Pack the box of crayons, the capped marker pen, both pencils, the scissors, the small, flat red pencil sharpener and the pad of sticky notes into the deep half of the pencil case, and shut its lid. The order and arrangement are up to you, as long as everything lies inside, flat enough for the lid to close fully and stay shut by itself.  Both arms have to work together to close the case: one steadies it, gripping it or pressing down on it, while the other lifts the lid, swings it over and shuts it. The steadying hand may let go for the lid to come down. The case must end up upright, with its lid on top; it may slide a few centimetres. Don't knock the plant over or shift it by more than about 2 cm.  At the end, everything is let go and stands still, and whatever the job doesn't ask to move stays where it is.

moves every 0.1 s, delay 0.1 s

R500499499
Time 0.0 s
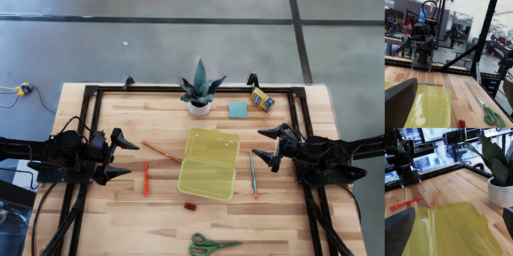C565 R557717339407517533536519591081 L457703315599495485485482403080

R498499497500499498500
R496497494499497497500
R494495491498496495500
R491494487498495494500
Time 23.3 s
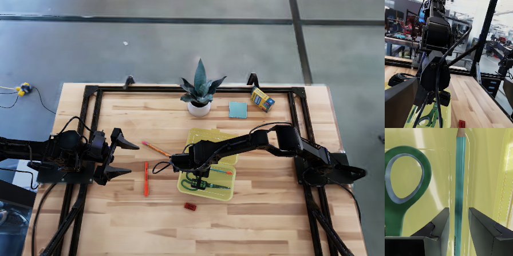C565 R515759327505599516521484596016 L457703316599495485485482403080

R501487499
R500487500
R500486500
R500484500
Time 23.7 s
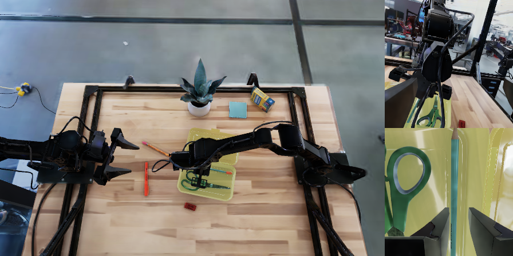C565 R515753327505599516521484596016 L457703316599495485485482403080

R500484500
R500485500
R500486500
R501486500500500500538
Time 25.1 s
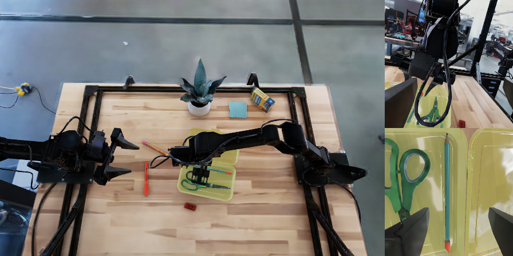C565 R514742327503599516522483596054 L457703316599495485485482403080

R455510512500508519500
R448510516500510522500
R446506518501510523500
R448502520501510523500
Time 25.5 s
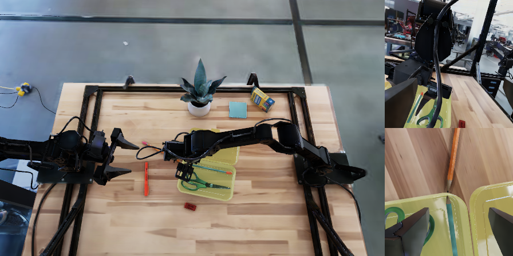C565 R496747332480596518536490593054 L457703316599495485485482403080

R455499519500509520500
R465498515500507516500
R479498510500504510500
R491499504500502505500
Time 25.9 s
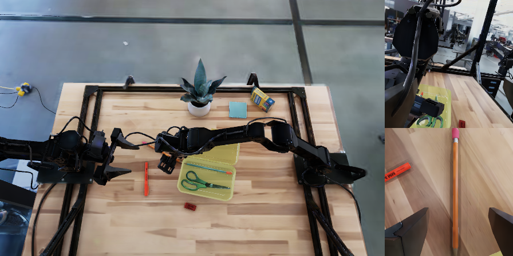C565 R479747339457588523548500588054 L457703316599495485485482403080

R498500501
hold
hold
hold
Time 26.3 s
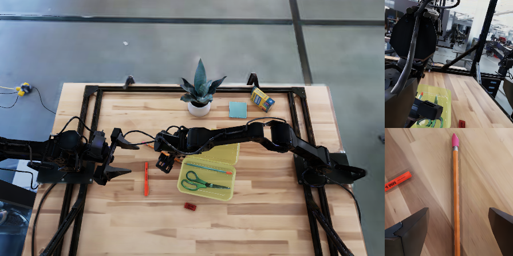C565 R479748340457587523548501588054 L457703316599495485485482403080

R500506500500500500487
R500512500500499500487
R501516500500499499492
R501516500500499499487
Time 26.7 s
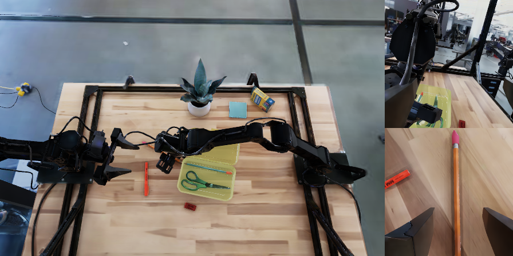C565 R479751340457587523548501588042 L457703316599495485485482403080

R501516500500500500488
R500516500500500500493
R500514501
R501514501
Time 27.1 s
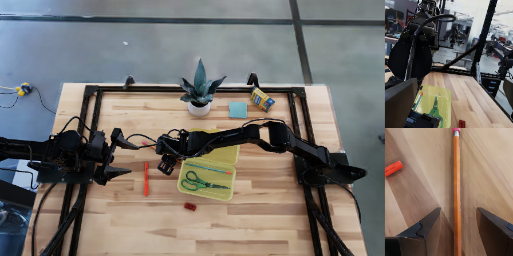C565 R479756340457587523548501588031 L457703316599495485485482403080

R500515500
R500515500
R500509500500499500469
R500504500500499500469
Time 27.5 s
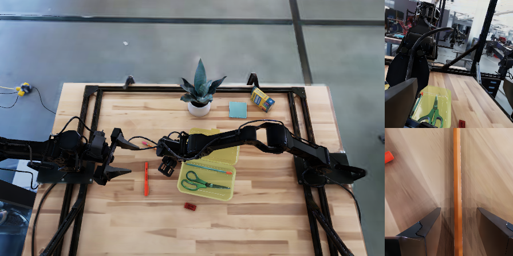C565 R479761340457587523548501588025 L457703316599495485485482403080

R500500499500500500481
R500500500500500500495
R500499500500500500495
R501501499500500500495
R500495500
R501488500
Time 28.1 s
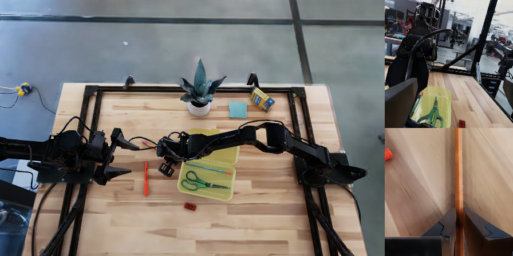C565 R479762340457587522547501588006 L457703316599495485485482403080

R500485500
R500484500
R501485500
R500490500
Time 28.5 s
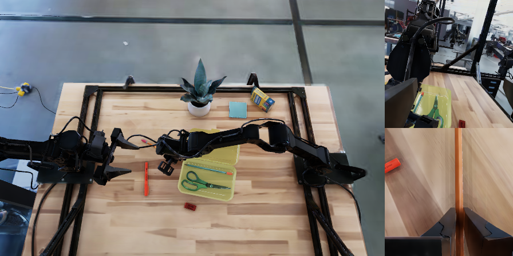C565 R479756340457587522547501588006 L457703316599495485485482403080

R500490500
R501488500
R501485500
R500484500
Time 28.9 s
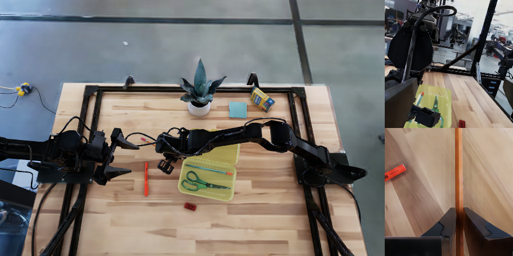C565 R479751340457587523547501588006 L457703316599495485485482403080

R500490500
R500496500
hold
hold
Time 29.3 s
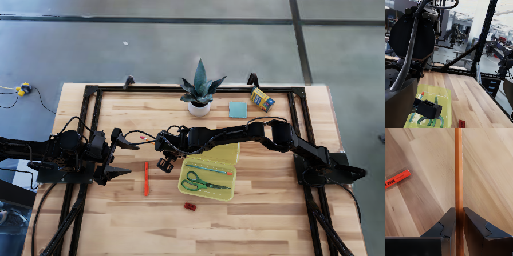C565 R479748340456587522547501588006 L457703316599495485485482403080

hold
R502499499
R507498495500498499495
R513495491500497499494
R520492486501495499494
R526491482502494499494
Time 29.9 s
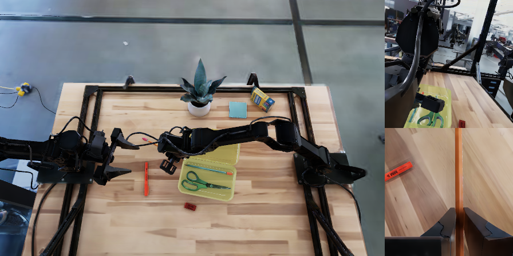C565 R483747337457588521545500589006 L457703316599495485485482403080

R532491480502493500494
R537492480502492500494
R541495481502492499494
R543497483502492499494
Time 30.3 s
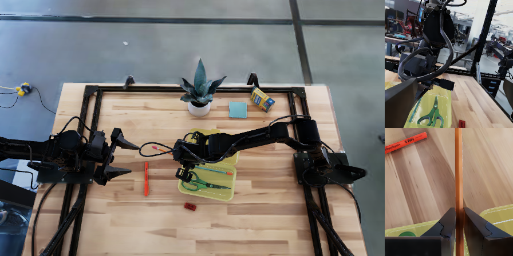C565 R496743330455587519536498593006 L457703316599495485485482403080

R544500484502492499494
R542501486501492499494
R538502489501493499494
R533504492501494499494
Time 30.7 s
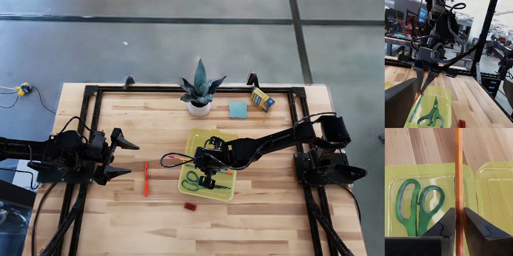C565 R513742324455588516525495597006 L457703316599495485485482403080

R525504494501496500494
R515502497
R506500499
R501499500
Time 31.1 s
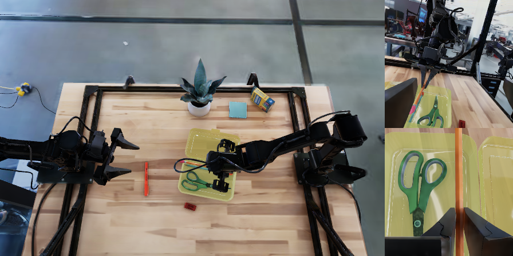C565 R522742322454587515520494598006 L457703316599495485485482403080

hold
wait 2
R503505500
R507511499
R509513498
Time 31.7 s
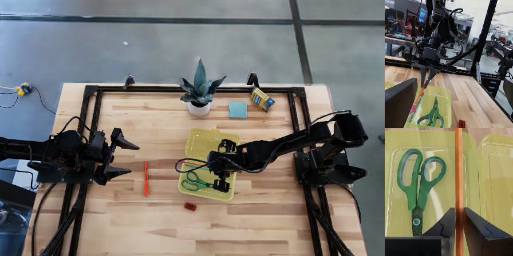C565 R523744322454587515521494598006 L457703316599495485485482403080

R509512498500499500494
R507509499
R504511500
R502512499
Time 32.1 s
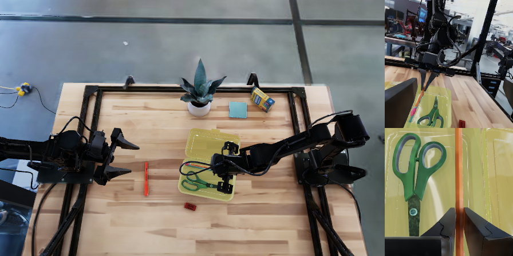C565 R526748321454587515520494598006 L457703316599495485485482403080

R503515499
R503515500
R502511500
R501511499
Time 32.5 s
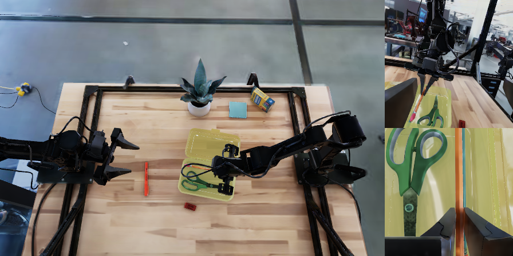C565 R527753321453587515520494598006 L457703316599495485485482403080

R500513500
R500515500
R500510500
R500505500500500500514
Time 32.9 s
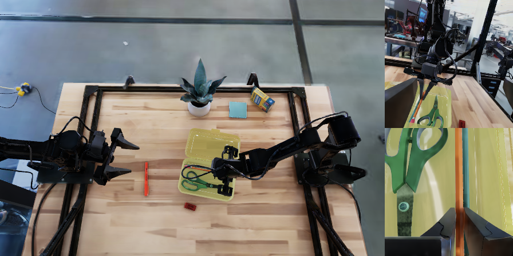C565 R527758321453587515520494598006 L457703316599495485485482403080

R500501500500500500511
R501500500500500499509
hold
hold
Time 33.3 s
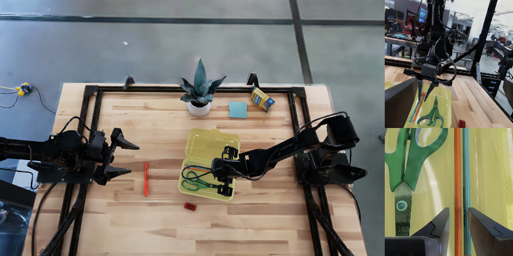C565 R527759321454587515520494598016 L457703316599495485485482403080

hold
R500495499
R500489500
R499484500
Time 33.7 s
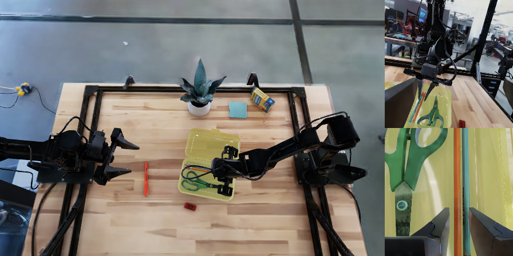C565 R527758321454588515520494598016 L457703316599495485485482403080

R499484499
R502486500
R504486500
R505486500
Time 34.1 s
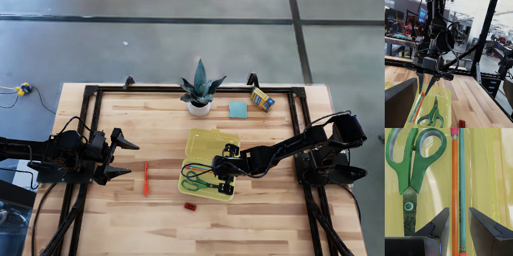C565 R527752321454588515520494598016 L457703316599495485485482403080

R505485500
R505485501
R505486500
R508488500
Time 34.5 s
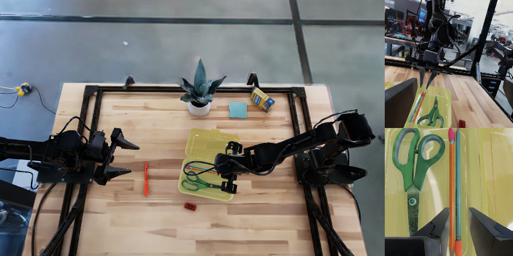C565 R529746321454588515520494598016 L457703316599495485485482403080

R511490501
R513492501
R513492501
R513492501
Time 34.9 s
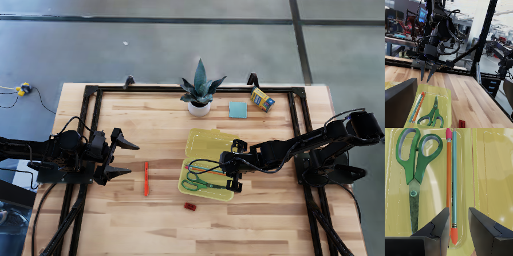C565 R533742321454588515520494598016 L457703316599495485485482403080

R513492500
R510495500
R510494501500500500538
R511492501500500500538
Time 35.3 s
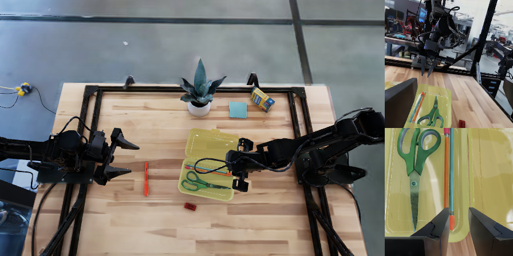C565 R538739321454587514519494598022 L457703316599495485485482403080

R513492501500500500526
R510495500500500500507
R504498500
hold
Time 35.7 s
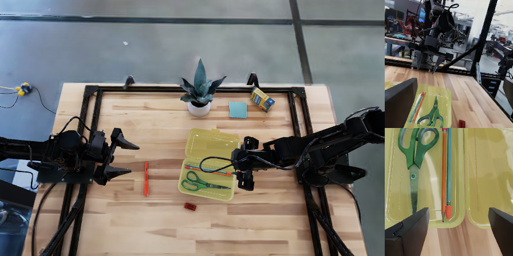C565 R542737322454588514519494598054 L457703316599495485485482403080

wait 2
R500500503
R499500511501502498500
R498501523501505495500
R498500534501508493500
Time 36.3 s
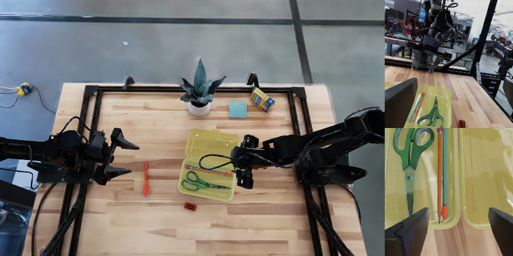C565 R541736325456588516522493597054 L457703316599495485485482403080

R501501544500509492500
R503501552500511491500
R507501559499512489500
R513501563497514489500
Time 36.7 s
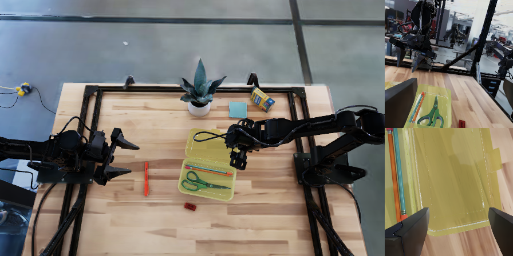C565 R542737343469593521535490593054 L457703316599495485485482403080

R520502566495515489500
R527502566493515490500
R533501564492514491500
R538501560492514492500
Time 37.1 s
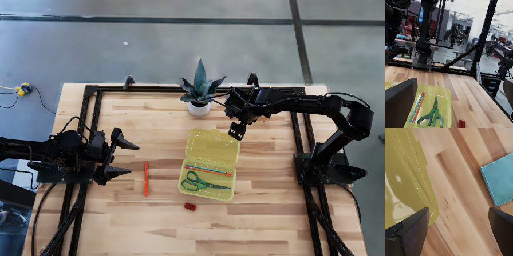C565 R551737369488597519552490585054 L457703316599495485485482403080

R542501555491514493500
R544501548491514495500
R543501540492512496500
R539501532492510498500
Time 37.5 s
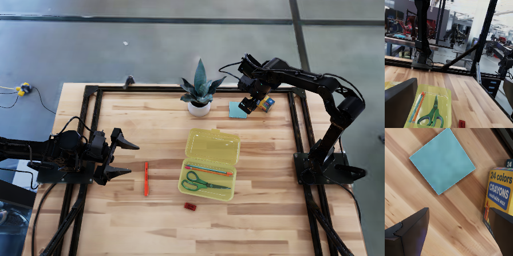C565 R568738390499600508567495574054 L457703316599495485485482403080

R533500525493509499500
R525500518495507499500
R515500509497504500500
R506501503
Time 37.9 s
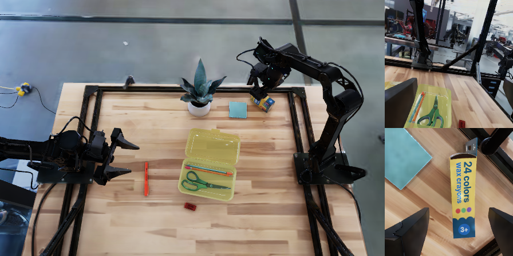C565 R580738399501600499575500566054 L457703316599495485485482403080

hold
hold
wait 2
L500501500501500501500
L502504500504500503500
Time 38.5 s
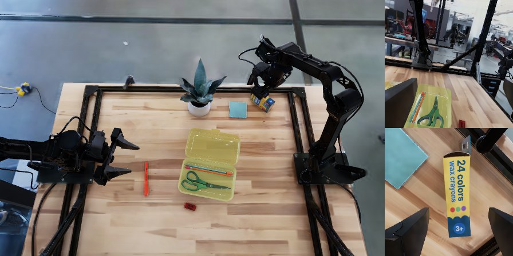C565 R581738400501600499576501565054 L457704316599496485485482403080

L504506500507500506500
L506509500511500508500
L507512500514501511500
L507515500518502514500
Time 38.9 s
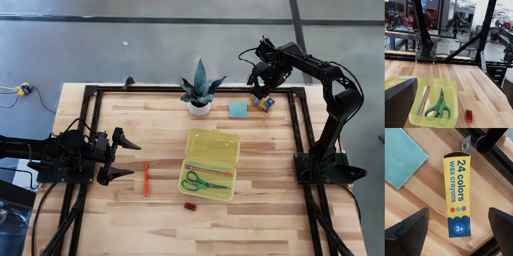C565 R581738400501600499576501565054 L458706316599506486486491401080

L507518499520503516500
L508521499522505517500
L507523500524508519500
L506525501524510520500
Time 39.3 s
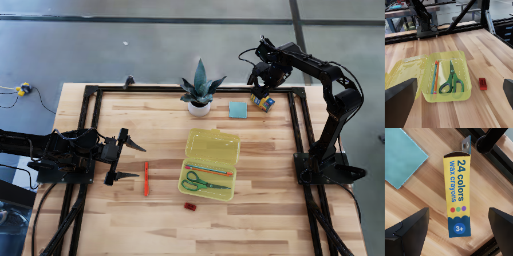C565 R581738400501600498576501565054 L461714316593533486480516403080

L504526500524513521500
L503527500524515522500
L501527500522517522500
L499527500521519522500
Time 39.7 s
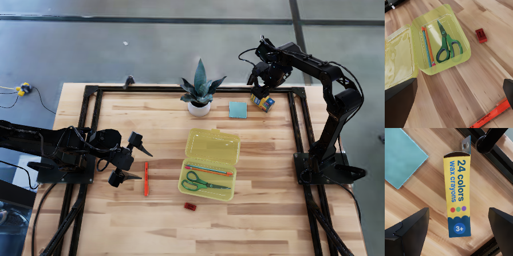C565 R581738400501600498576501565054 L463725316575564486454536419080

L498526500518521522500
L496524501516522522500
L495523501513523521500
L494521500511523520500
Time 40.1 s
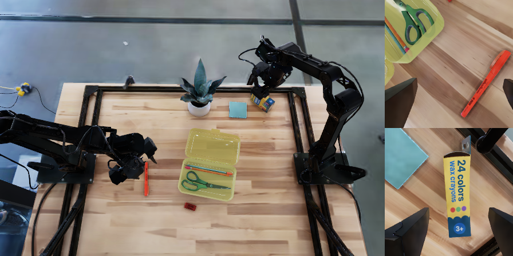C565 R581738400501600498576501565054 L462735316547587486423534446080

L493520500508522518500
L493517500506520517500
L494514500504518515500
L494512500502516513500
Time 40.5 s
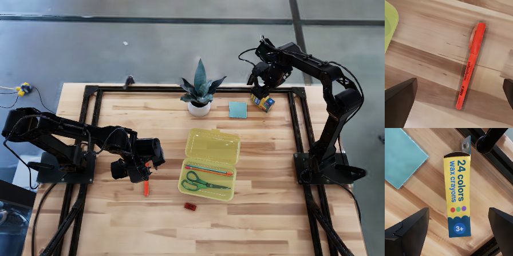C565 R581738400501600498576501565054 L459742317520597486404516475080

L495509500501513510500
L496507500501509507500
L498503499500505504500
L500501500
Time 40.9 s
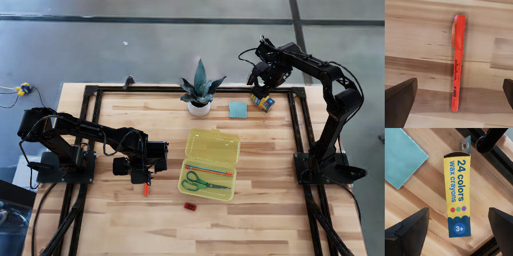C565 R581738400501600498576501565054 L458745317505599485400503491080

hold
hold
hold
hold
L500506499500501500485
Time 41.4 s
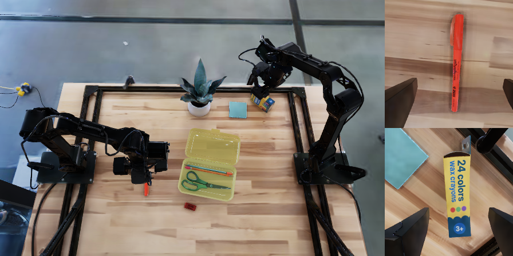C565 R581738400501600498576501565054 L458745317503599485400502492080

L500512498500502500485
L500515497500502500475
L500514497500502500483
L500517498500502500476
